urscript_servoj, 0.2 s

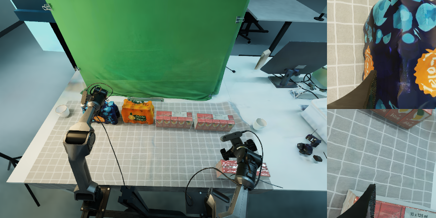R joints -29 52 -44 -1 45 -49, 215 -398 205, 54 -25 -80, 22 -88 42, 99. L joints 0 113 -103 27 66 -101, 475 384 165, 32 41 -86, 94 -2 34, 99. Camera -103 -32 890, 62 0 -78, 4 -100 3
servoj([-0.5083, 0.9140, -0.7625, -0.0145, 0.7909, -0.8537]) # right
rq_move(0) # right
servoj([-0.0017, 1.9797, -1.7996, 0.4745, 1.1445, -1.7612]) # left
rq_move(0) # left

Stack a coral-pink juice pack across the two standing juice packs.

servoj([-0.5289, 0.9365, -0.7686, -0.0133, 0.8016, -0.7786]) # right
servoj([-0.0036, 1.9533, -1.7882, 0.4859, 1.1428, -1.7747]) # left
